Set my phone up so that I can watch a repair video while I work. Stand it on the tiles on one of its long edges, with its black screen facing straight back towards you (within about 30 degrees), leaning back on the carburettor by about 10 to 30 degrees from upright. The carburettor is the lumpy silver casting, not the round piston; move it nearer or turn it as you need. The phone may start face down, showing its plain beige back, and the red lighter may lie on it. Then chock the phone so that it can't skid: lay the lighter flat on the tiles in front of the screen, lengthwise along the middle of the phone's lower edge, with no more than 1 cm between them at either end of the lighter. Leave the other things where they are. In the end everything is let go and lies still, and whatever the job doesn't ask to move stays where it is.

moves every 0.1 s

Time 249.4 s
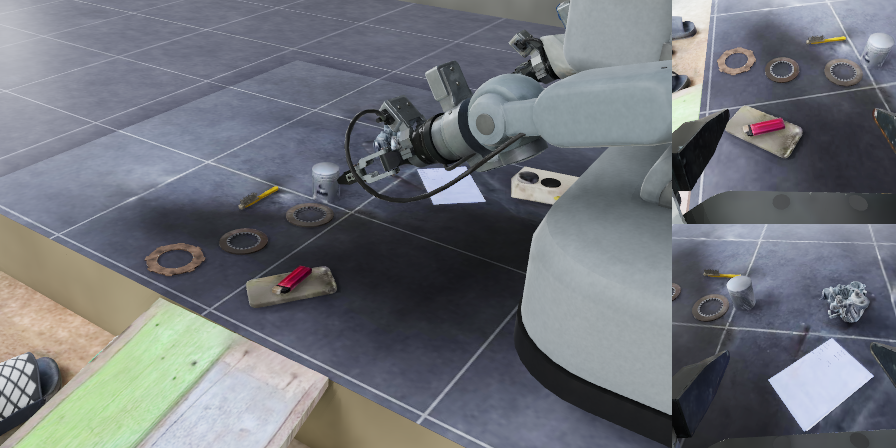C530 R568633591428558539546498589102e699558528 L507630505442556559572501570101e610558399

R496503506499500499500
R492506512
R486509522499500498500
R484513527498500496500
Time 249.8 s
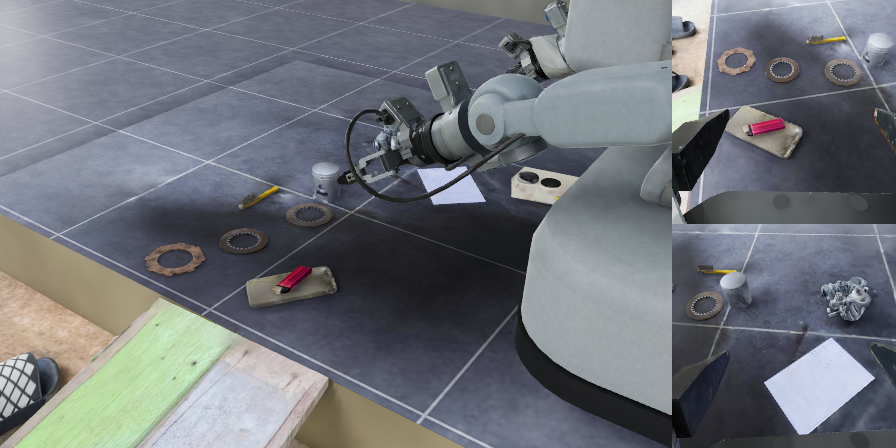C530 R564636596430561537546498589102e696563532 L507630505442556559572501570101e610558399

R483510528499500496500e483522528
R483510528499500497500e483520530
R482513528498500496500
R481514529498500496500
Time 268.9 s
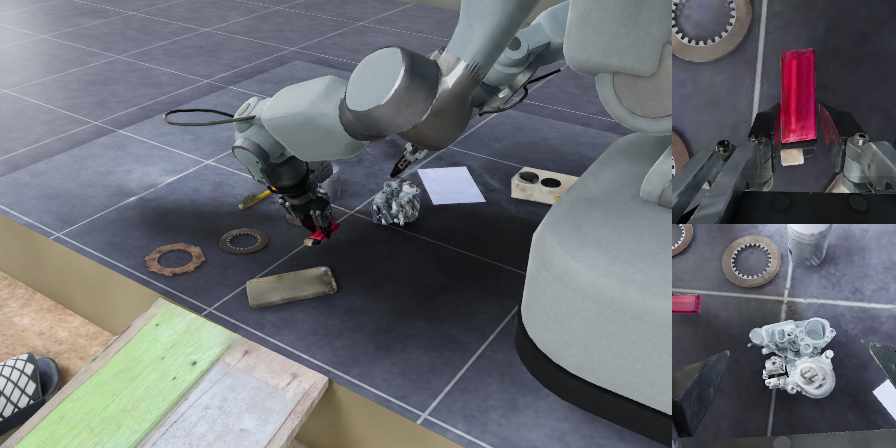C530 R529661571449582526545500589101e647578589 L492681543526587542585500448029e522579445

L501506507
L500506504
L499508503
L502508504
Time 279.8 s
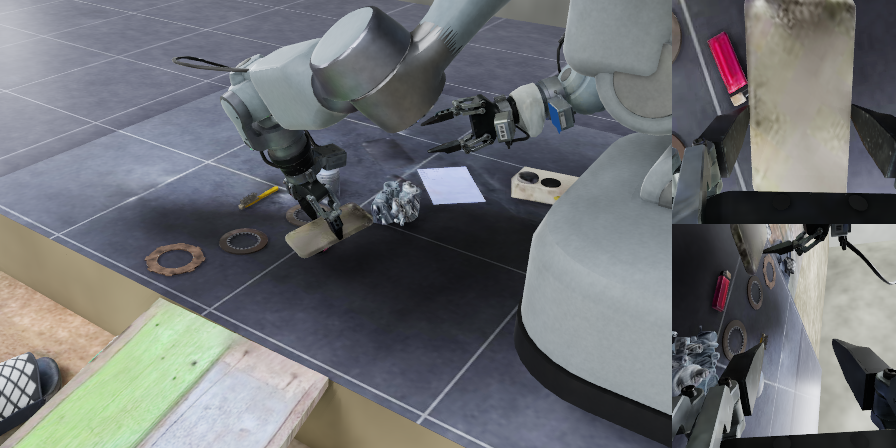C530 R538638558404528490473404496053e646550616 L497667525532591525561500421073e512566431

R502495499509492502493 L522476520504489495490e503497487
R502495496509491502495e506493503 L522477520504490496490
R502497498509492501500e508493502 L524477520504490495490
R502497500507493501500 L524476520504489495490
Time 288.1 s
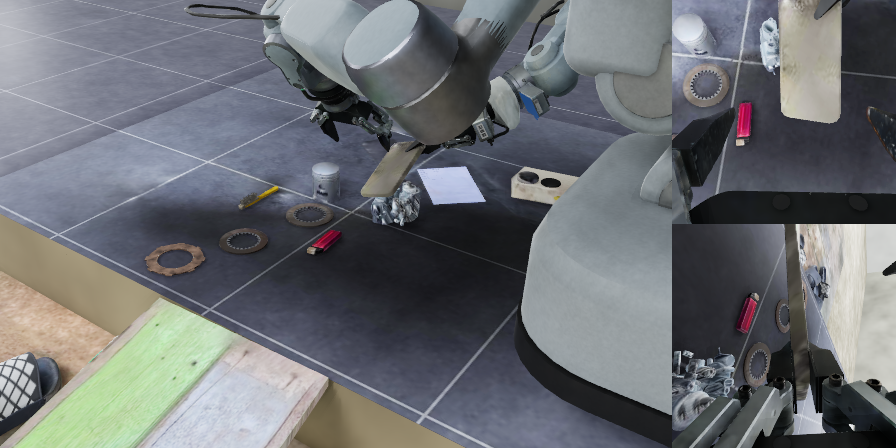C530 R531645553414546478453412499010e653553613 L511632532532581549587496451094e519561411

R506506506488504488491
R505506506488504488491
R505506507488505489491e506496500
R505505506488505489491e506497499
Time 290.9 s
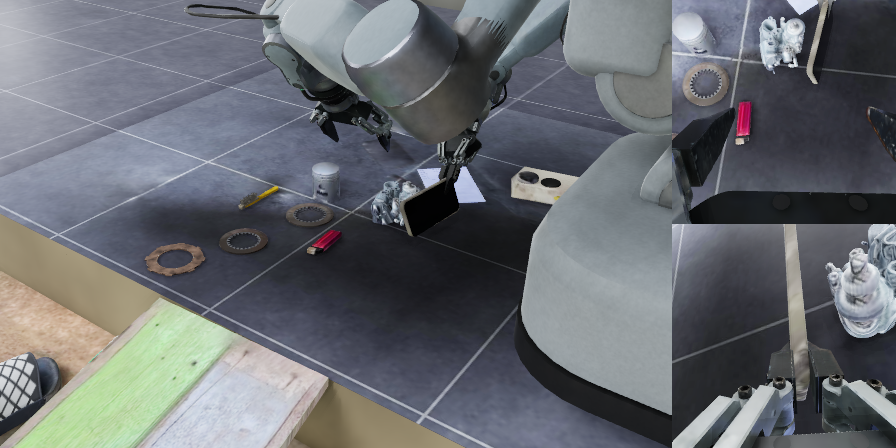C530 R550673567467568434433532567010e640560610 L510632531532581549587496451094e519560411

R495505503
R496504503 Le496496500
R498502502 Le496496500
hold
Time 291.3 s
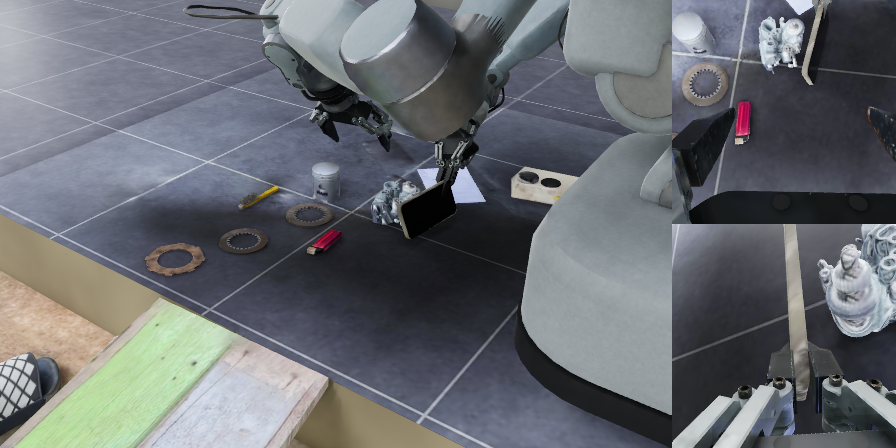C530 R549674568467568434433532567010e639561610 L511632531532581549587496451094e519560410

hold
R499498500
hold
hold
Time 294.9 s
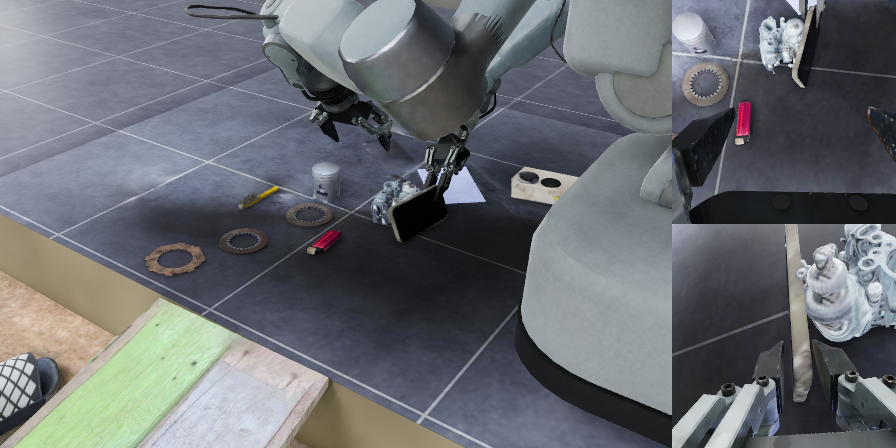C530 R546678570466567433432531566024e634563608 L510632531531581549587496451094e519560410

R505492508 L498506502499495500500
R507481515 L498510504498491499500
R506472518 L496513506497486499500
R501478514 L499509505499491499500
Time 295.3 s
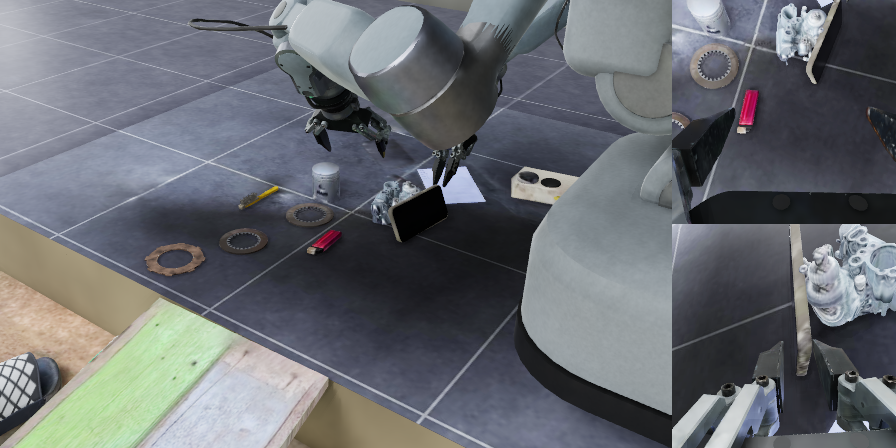C530 R550671576467567434432532566024e639559612 L508636533524583550593494464094e521562411

R499475507 L500508504499492499500
R500467503 L494511505498488500500
R499465507 L498511506498489499500
R497464502 L499510505498489499500
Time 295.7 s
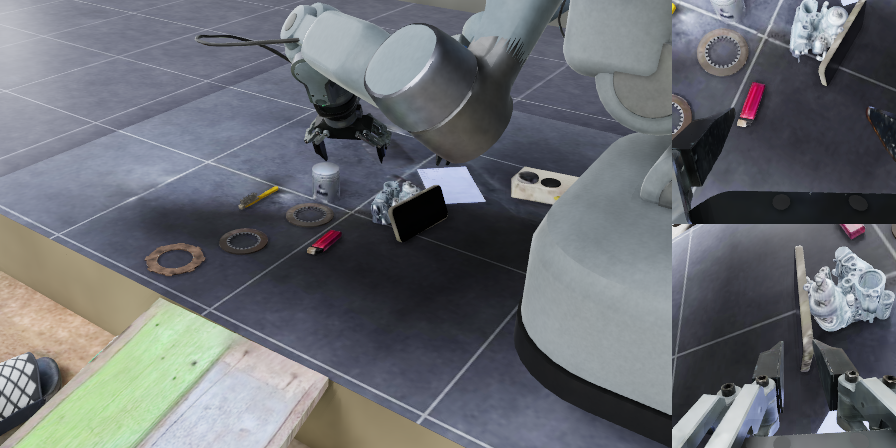C530 R551660579467567434432532566024e644552615 L506640535517584551598493479094e524565411

R497462499 L496511505498488499500
R497459499 L498513504498489499500
R497473499e511492502 L495511497496495502500
R497474498e510493501 L499510500497494500500e480484505
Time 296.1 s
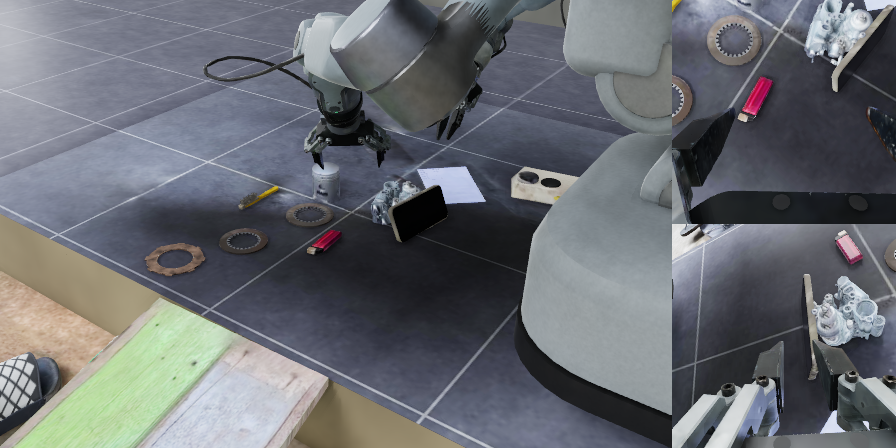C530 R550647579466567434432531566024e650546618 L505644536510585551599492494094e515557412

R499468498 L495510503498490500500
R499461500 L495513502497490501500
R496473499 L499509502498494500500e488492507
R499475502 L498509503498493500500
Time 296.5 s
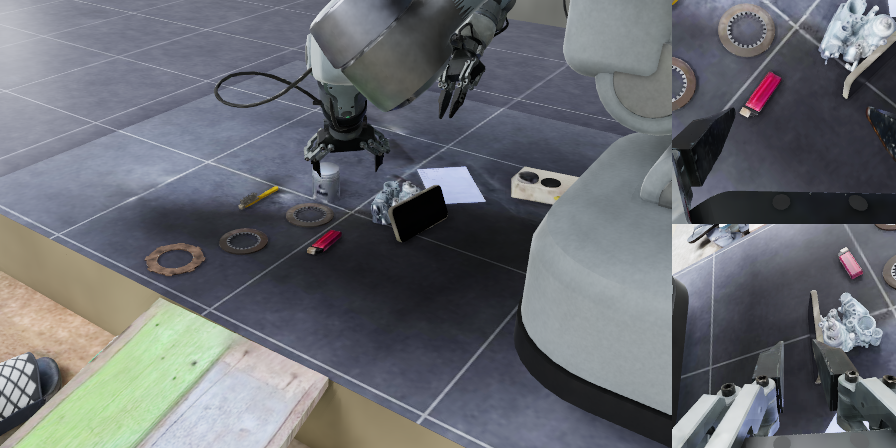C530 R551636579467567433432532566024e654541619 L503648538503587550599492507094e510554414

R504469506 L493513504497488500500
R503470509 L498513505498489499500
R506486513 L497514505497488500500
R512499518 L495517505496484499500e501513515
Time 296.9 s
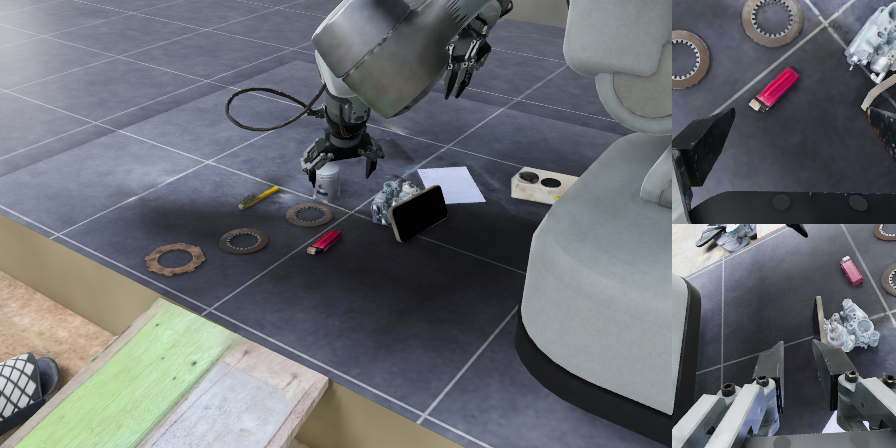C530 R554628583467566433431531565024e657537620 L500654539494589546596493527094e511558418

R511517519 L497517507497486499505
R507530512 L495515506498487500505
R505532504 L496513505498488499500
R504532503e493521493 L497512505498489499500e497505515
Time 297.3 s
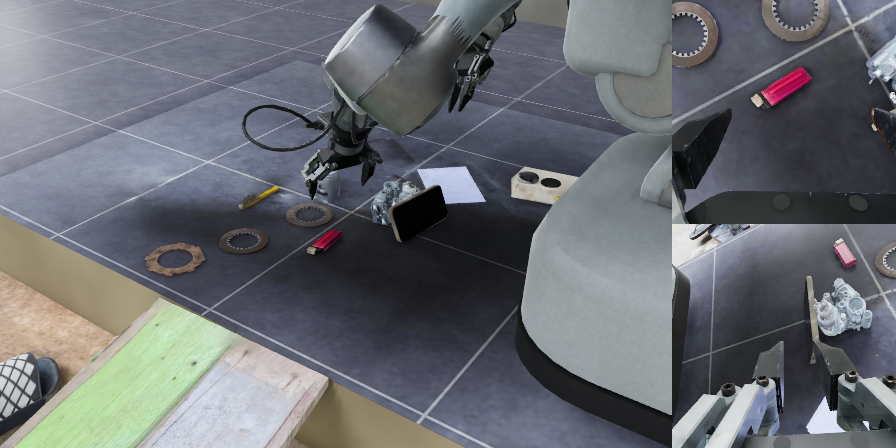C530 R556639588466567433431531566024e655540619 L498659541487590541589493545099e513564424

R502535503e491523492 L495512505498489500500e492501516
R500537501 L495512504497490501500
R501523503 L499508504498494500500
R502522502 L498510505498491499500
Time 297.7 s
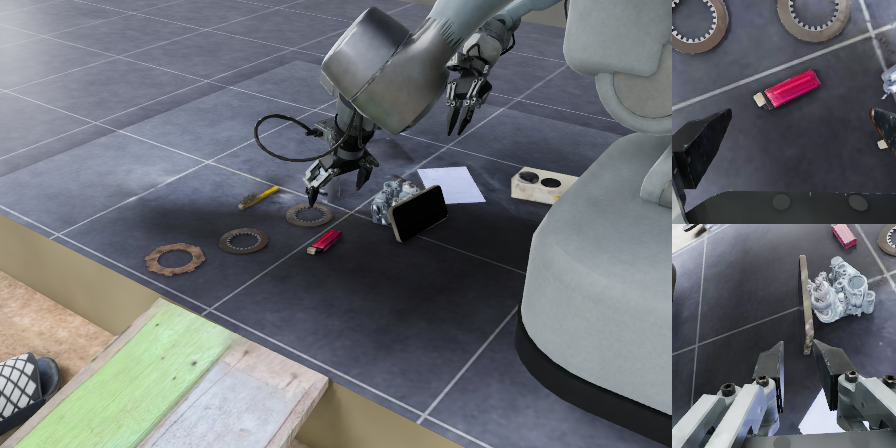C530 R557650588466566433432531566024e652548616 L496664542481592535582495557099e512566430

R501525502 L494513505498486499500e496505519
R501522499 L498512506499489499500e492500518
R502513501 L493512503497490501500
R500506502 L494514505497488500500
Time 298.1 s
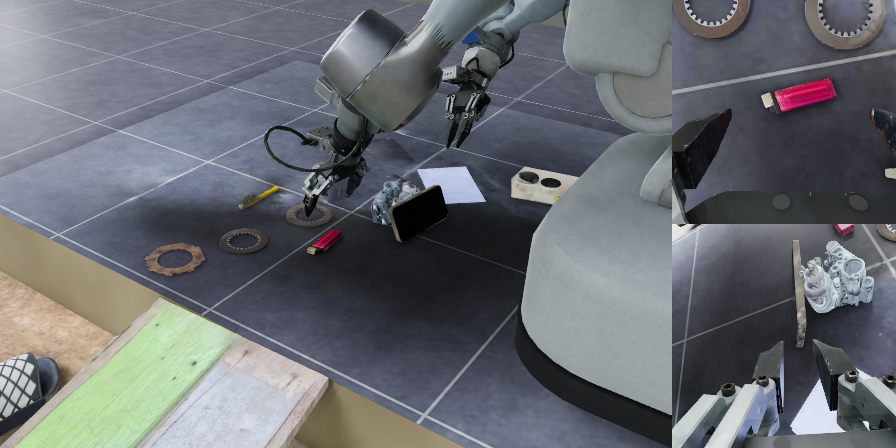C530 R557657588466567433432531566024e649551615 L494668544476593528570497571099e512568436

R500505500 L498512506498490499500
R500503499 L496510503498491500500e500504515
L496509503499492500500e499502514
L498507504499494500500
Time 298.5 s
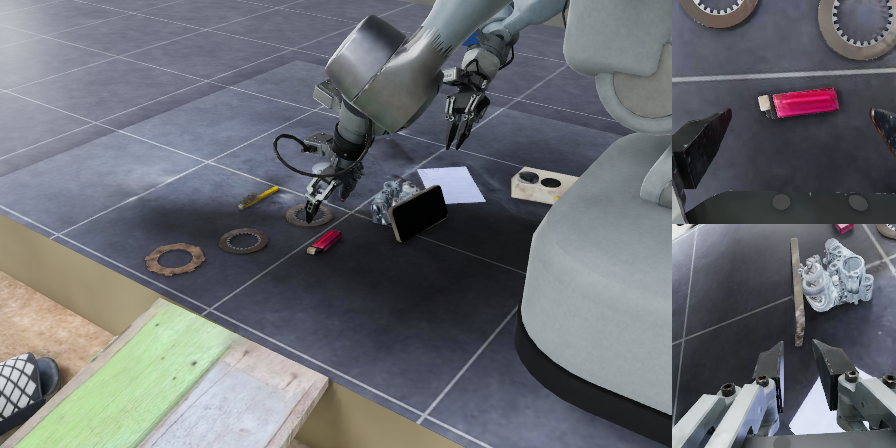C530 R557658588466567433432531566024e648551615 L492672545473593523561498580099e513571443

L498507502498494500500
L499506503499495499500
L499506503499495499500
L497506502499494500500
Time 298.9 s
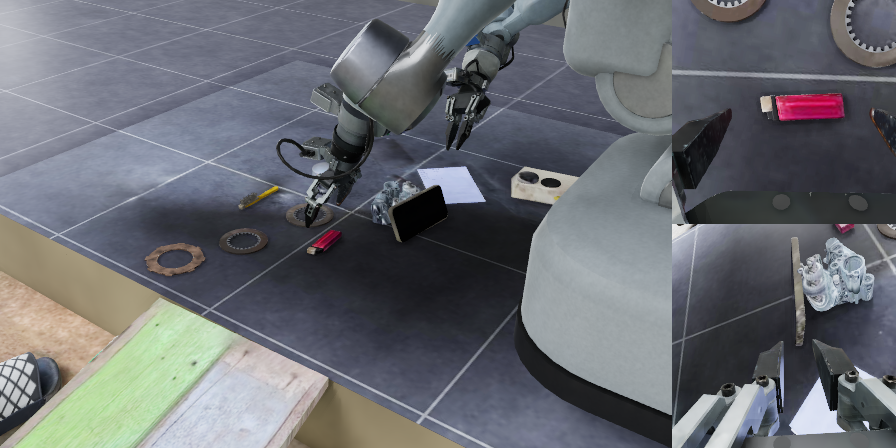C530 R557658588466567433432531566024e648551615 L491675546471594519554500584099e515573446

L500504503500496500500
L501502501
hold
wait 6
L501506500
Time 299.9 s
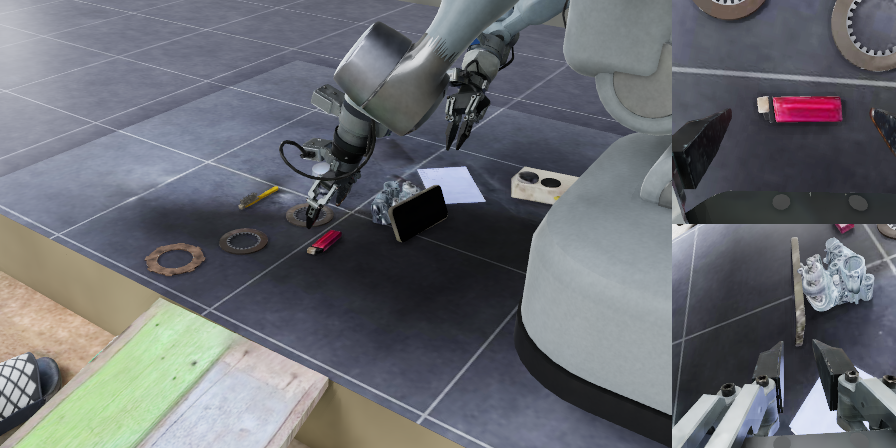C530 R557658588466567433432531566024e648551615 L491676547471594518552500585099e516574448

L501512501
L501518500
L500519500
L500518499
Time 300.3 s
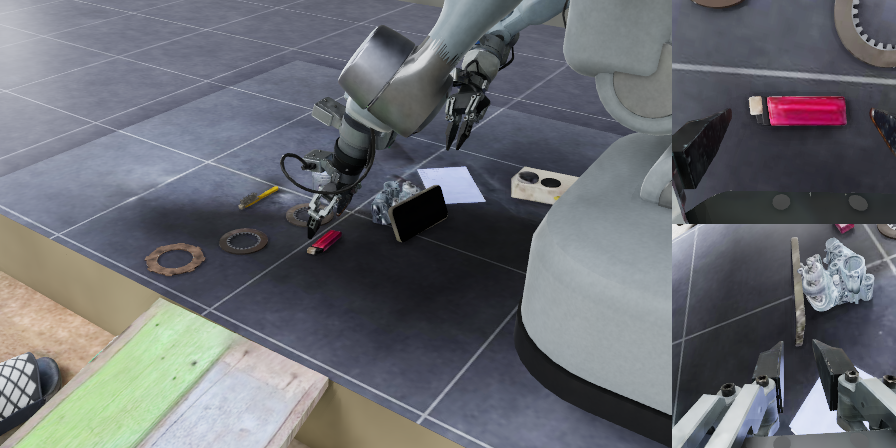C530 R557658588466567433432531566024e648551615 L492682547471594518552499586099e517576450

L500514499
L500511498
L500509499
L500508500
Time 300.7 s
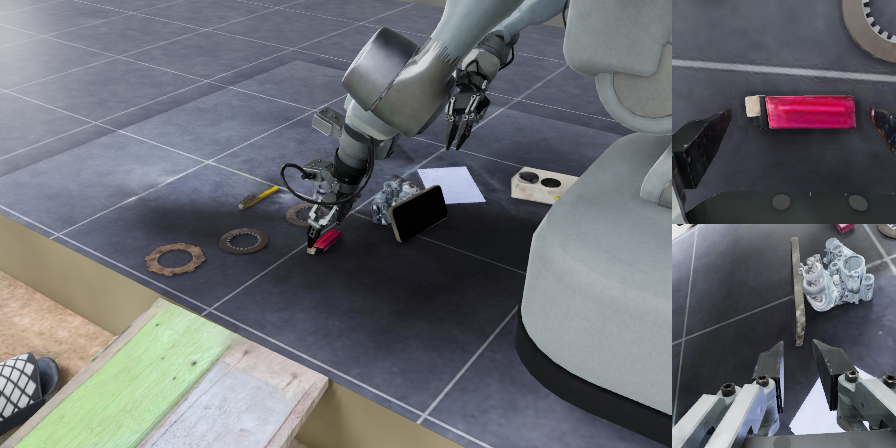C530 R557658588466567433432531566024e648551615 L492686547471594518552499586099e518576451

L500508500
L500507499
L500506499
L500505500
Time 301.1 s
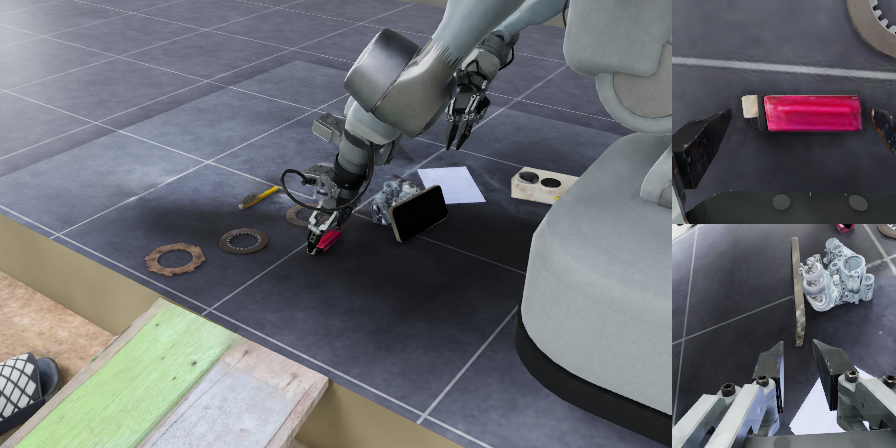C530 R557658588466567433432531566024e648551615 L492689547471594518552500586099e519577452

L500502500500500500460
L500501500500500500460
L500500500500500500460
L500500500500500500460
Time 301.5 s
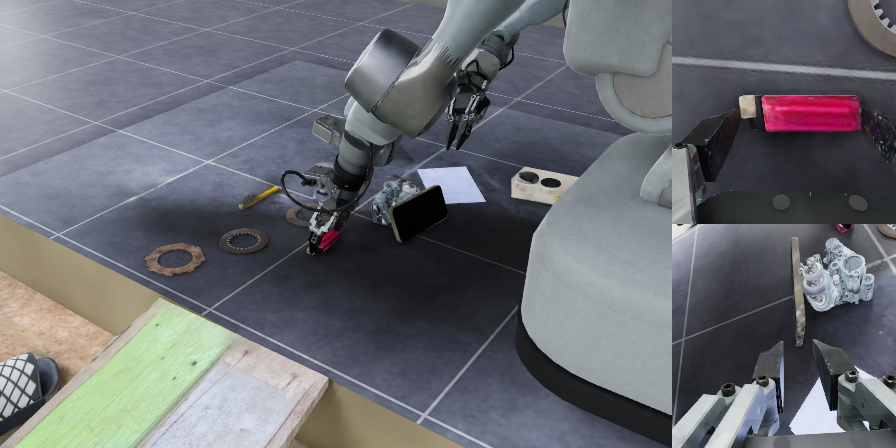C530 R557658588466567433432531566024e648551615 L492689547471594518552500586085e519577452

L500500500500500500460
L500500500500500500460
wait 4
L501494500
L501488500
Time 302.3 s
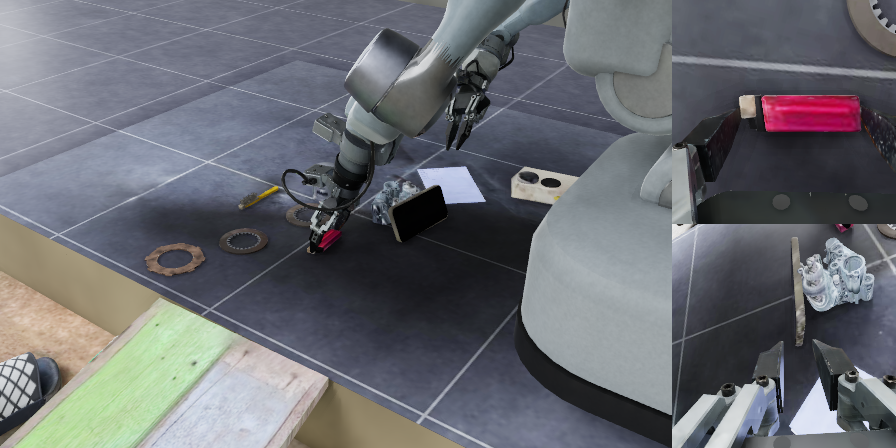C530 R557658588466567433432531566024e648551615 L492688547471594518551500586085e519577452

L503472501500502500490
L505460501
L513454506501503500490
L521455507502505500490
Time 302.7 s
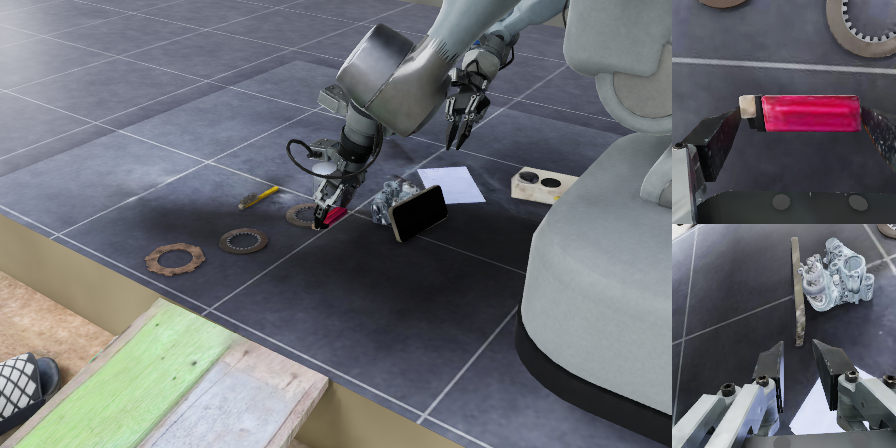C530 R557658588466567433432531566024e648551615 L496673546472594518554501584085e516575447

L529469506502505500490
L534482505501504500490
L532492503500504500490
L533495504501503500490
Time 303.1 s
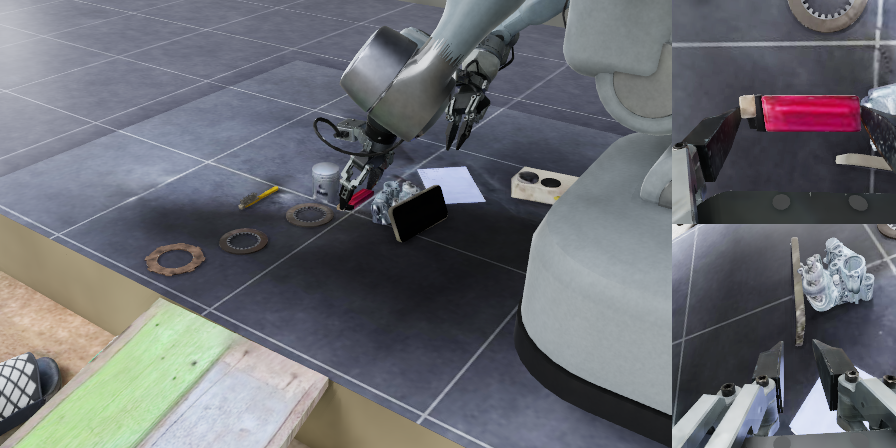C530 R557658588466567433432531566024e648551615 L508666548472594520558500581085e518575445

L534498503500503500490
L540500504500504499490
L524499503
L523500501500502500490e512508500
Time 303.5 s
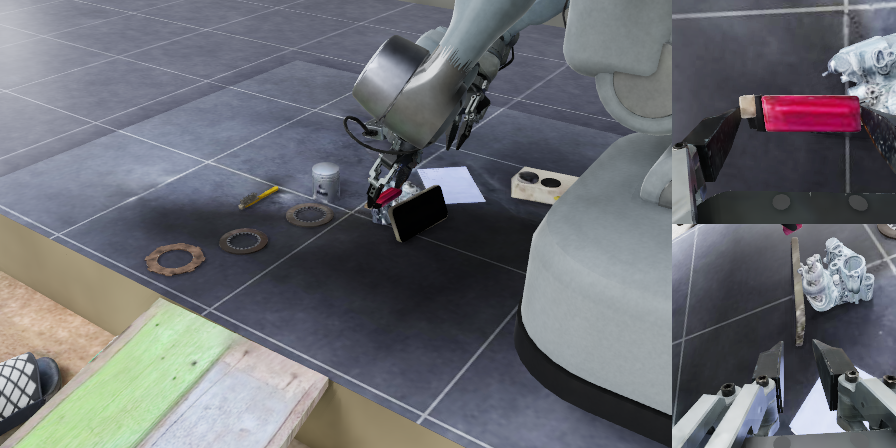C530 R557658588466567433432531566024e648551615 L519666549473594521561500579085e521578446

L529499502500502501490e515510502
L541499504501503499490
L524499502
L522502501500502500490
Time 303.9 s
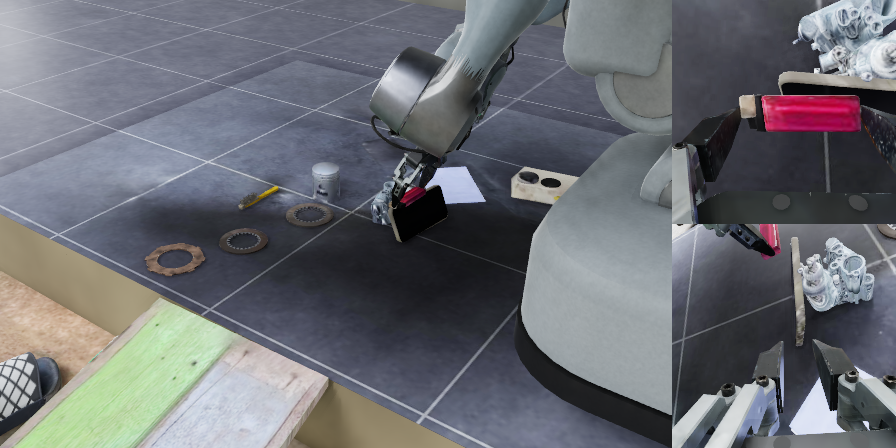C530 R557658588466567433432531566024e648551615 L531666550474594522563500578085e526581447

L528504502500503500490
L536506503500504499490
L527515501500503500490
L522523502500503500490
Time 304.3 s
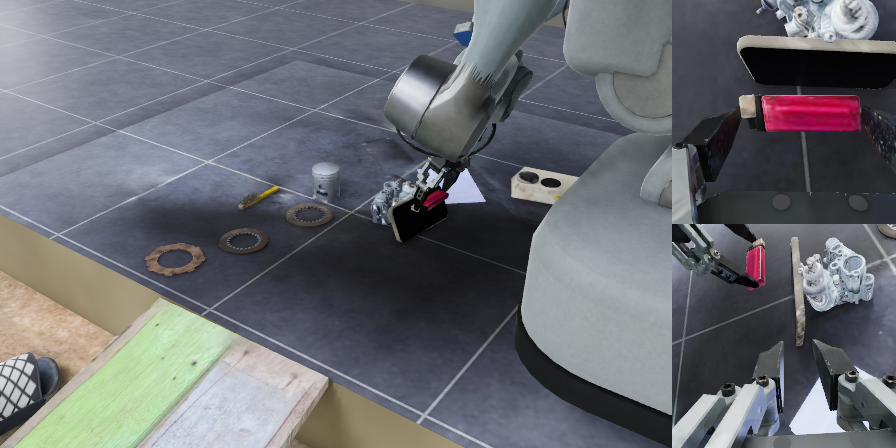C530 R557658588466567433432531566024e648551615 L543670551475594524567499575085e531584450

L517524499e515507504
L508521500499502500490e512506503
L503520501
L498517501
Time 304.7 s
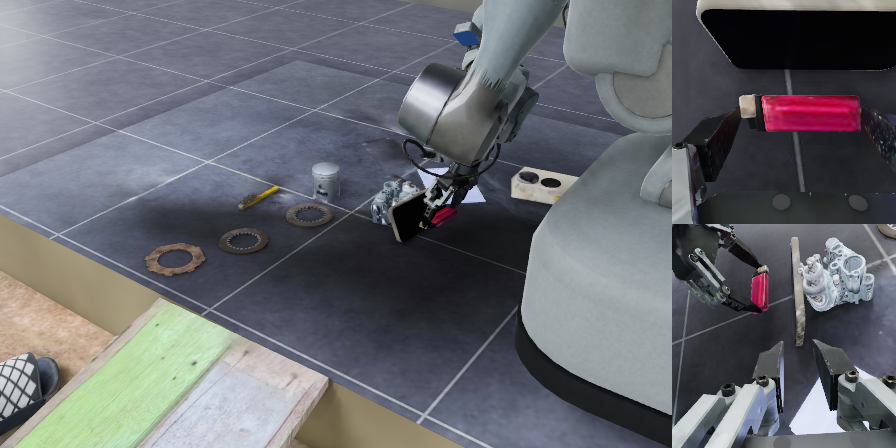C530 R557658588466567433432531566024e648551615 L546679552476594524568499573085e535586451

L500513501
L501510501500501501490
L501509501
L501505501
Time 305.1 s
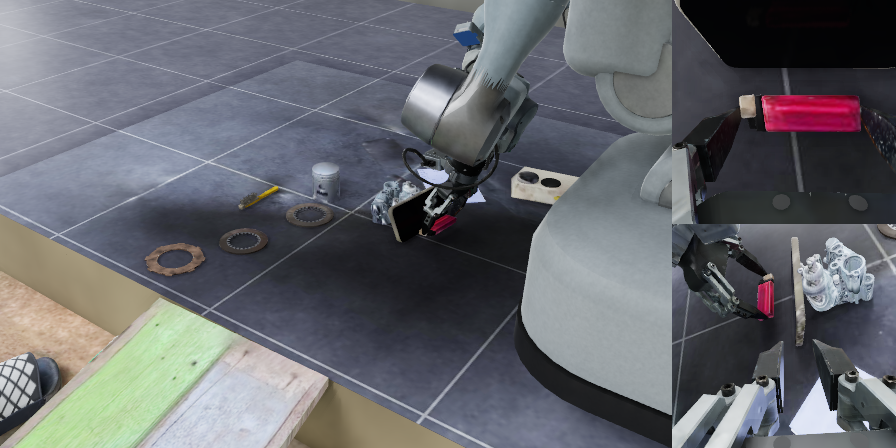C530 R557658588466567433432531566024e648551615 L546683552475594524569500573085e536586452

L499504501
L498505503
L497507503
L497506503
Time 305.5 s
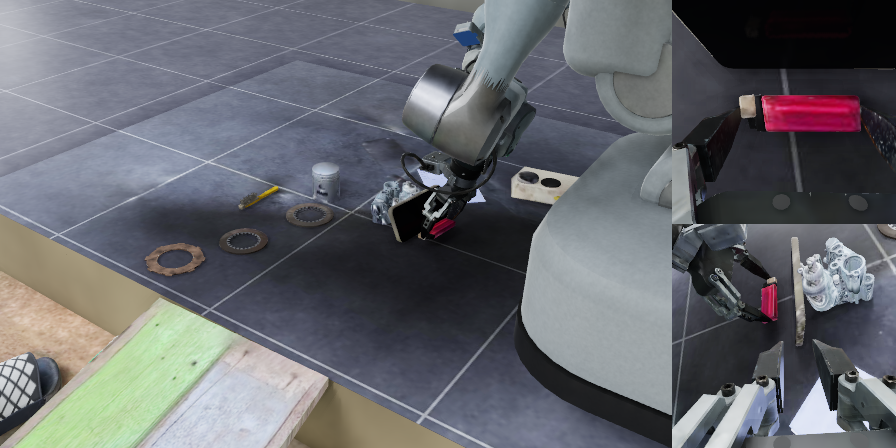C530 R557658588466567433432531566024e648551615 L546685553475594524569500573085e536587453

L498503501
hold
hold
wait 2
L499500503
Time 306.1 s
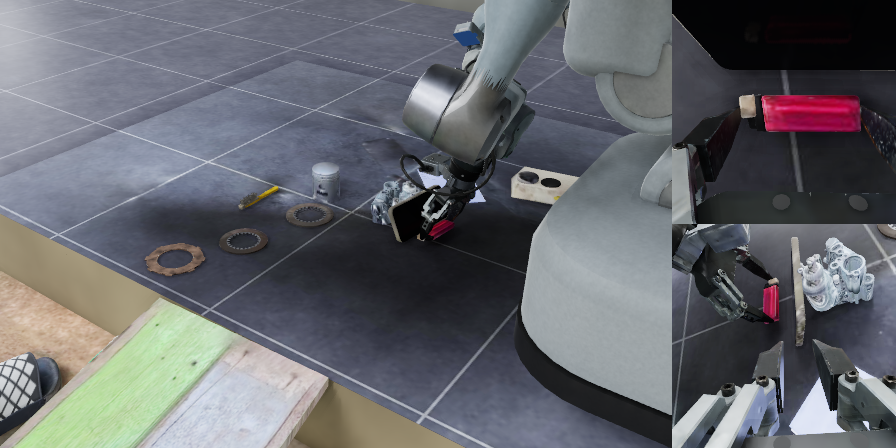C530 R557658588466567433432531566024e648551615 L546686553475594524569500573085e536587454

L499502506
L499503508
L499504507
L499504506
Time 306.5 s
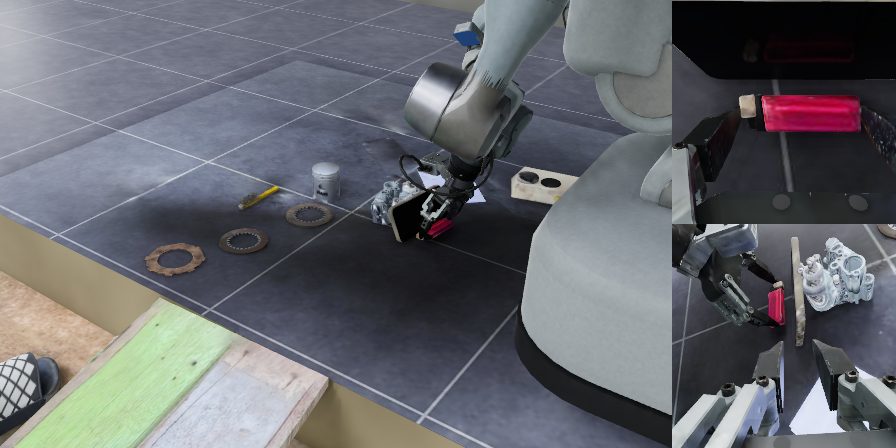C530 R557658588466567433432531566024e648551615 L545687556475594524569500573085e537587456

L499503505
L498504505
L497505505
L497504503
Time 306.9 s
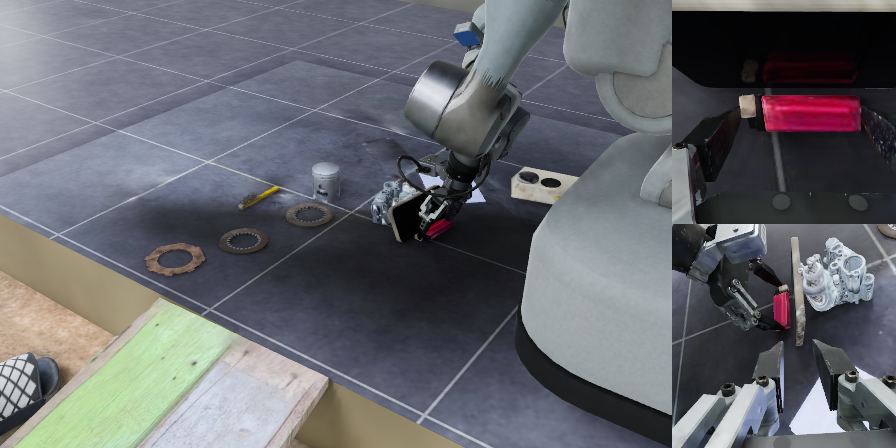C530 R557658588466567433432531566024e648551615 L545689558475594524569500573085e537587458

L498503501
hold
hold
hold
hold
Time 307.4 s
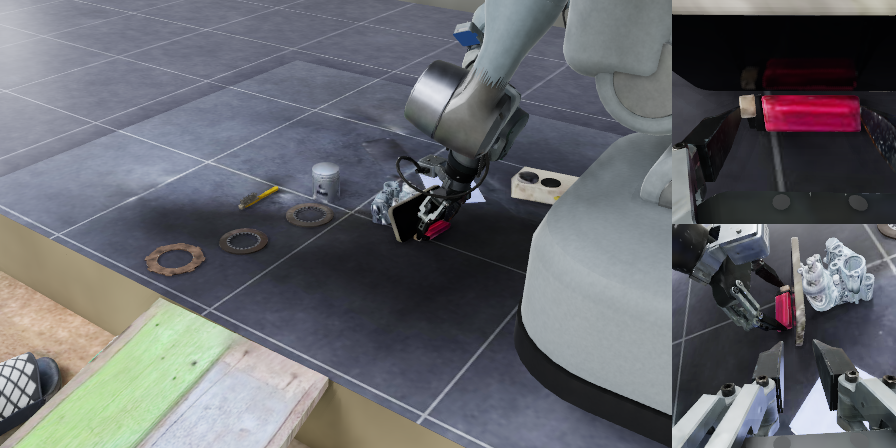C530 R557658588466567433432531566024e648551615 L545689558475594524569500573085e537587459

L500500500500500500517
L500500500500500500517
L500500500500500500515
L500500500500500500505
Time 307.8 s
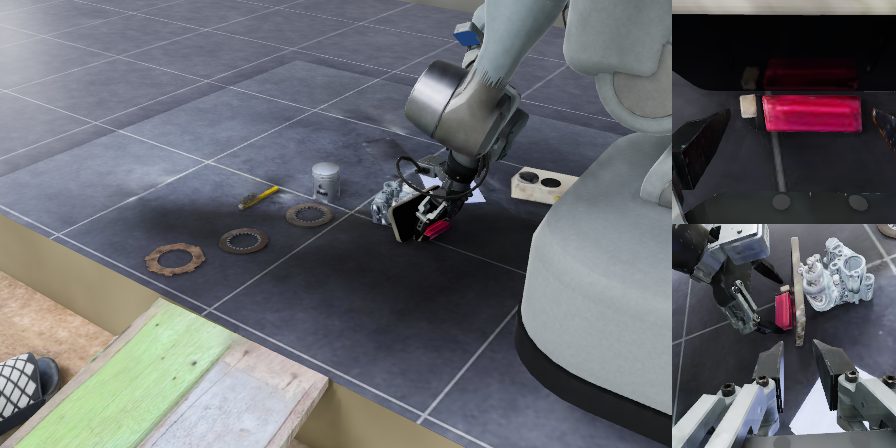C530 R557658588466567433432531566024e648551615 L544689558475594524569500573100e537587459

hold
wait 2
L501497500
L501493499
L503486497
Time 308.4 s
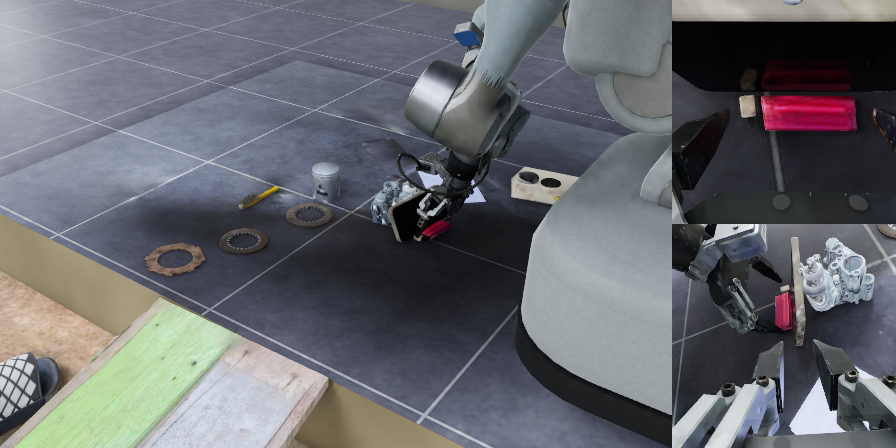C530 R557658588466567433432531566024e648551615 L545687558475594524569500572100e537587458

L504481495
L507471494
L509464493
L511460493
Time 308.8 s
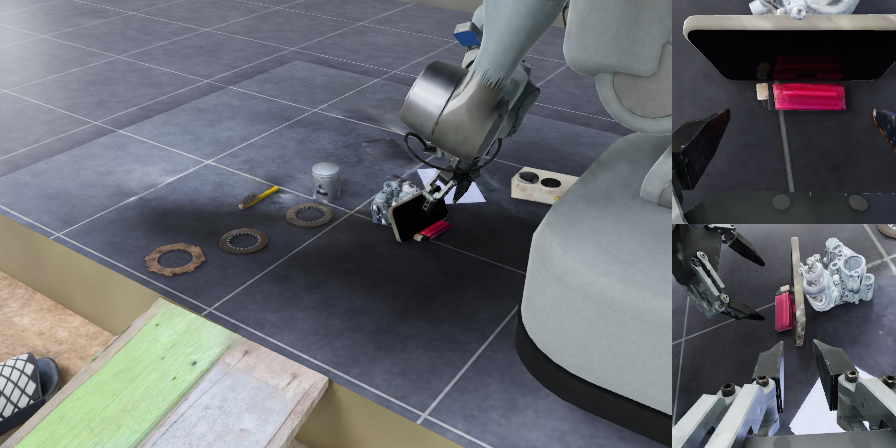C530 R557658588466567433432531566024e648551615 L547675555474594523569501573100e535586454

L512460493
L509470495
L506480497
L502491497
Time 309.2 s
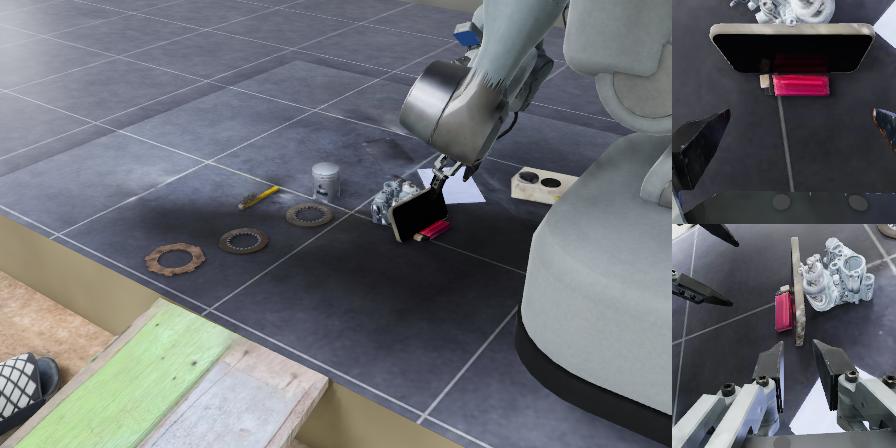C530 R557658588466567433432531566024e648551615 L550664553475594524569500572100e535586452

L501497498e504502497
L500500498e504502497
hold
hold
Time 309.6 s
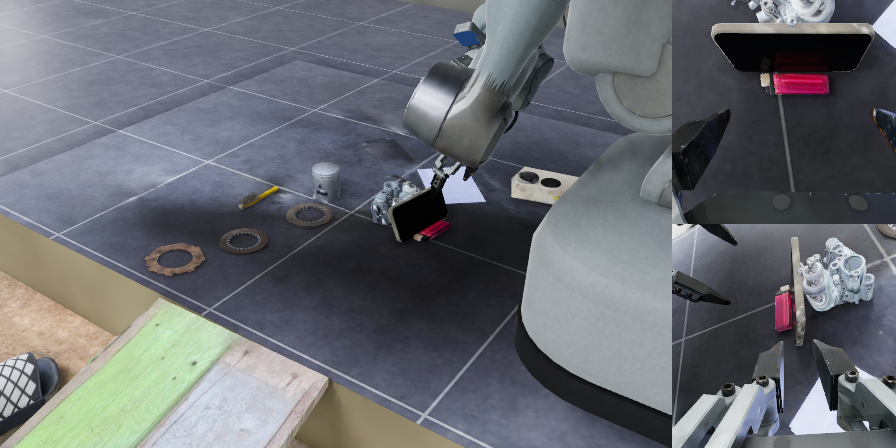C530 R557658588466567433432531566024e648551615 L550664553475594524569500573100e536586451

hold
hold
hold
hold
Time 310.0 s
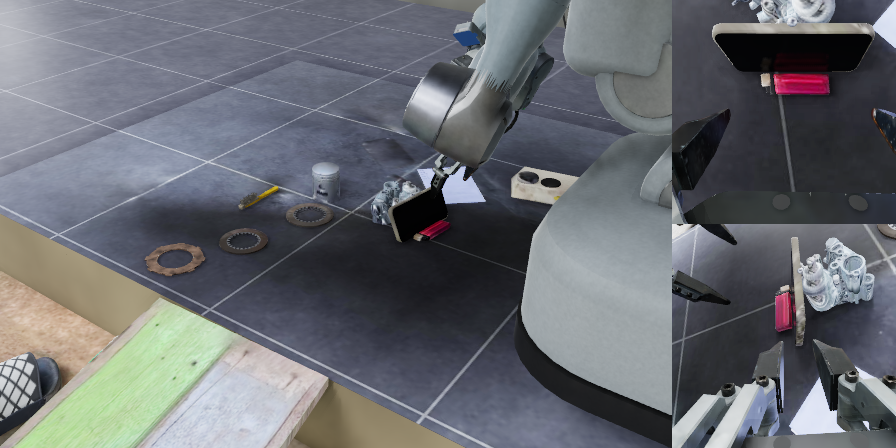C530 R557658588466567433432531566024e648551615 L550664553475594524569500573100e536586451

hold
hold
hold
hold
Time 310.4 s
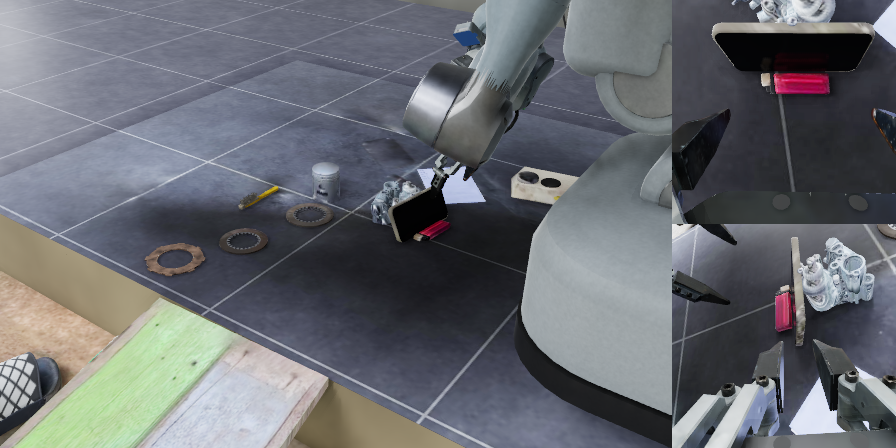C530 R557658588466567433432531566024e648551615 L550664553475594524569500573100e536586451

hold
hold
hold
hold
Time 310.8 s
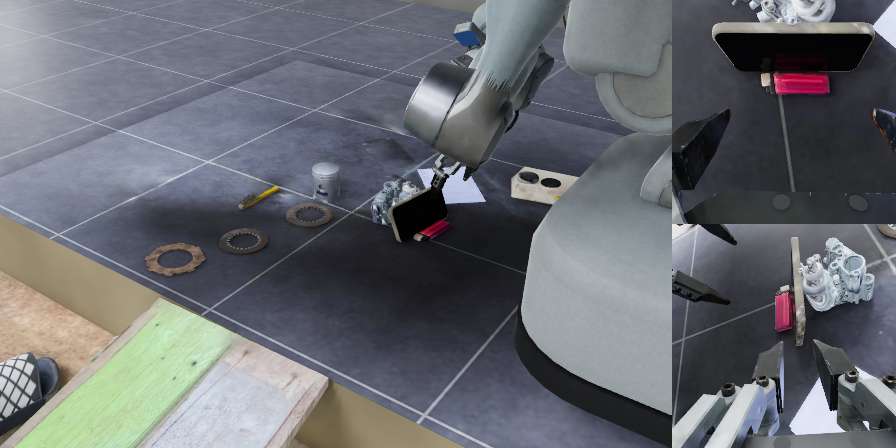C530 R557658588466567433432531566024e648551615 L550664553475594524569500573100e536586451

done
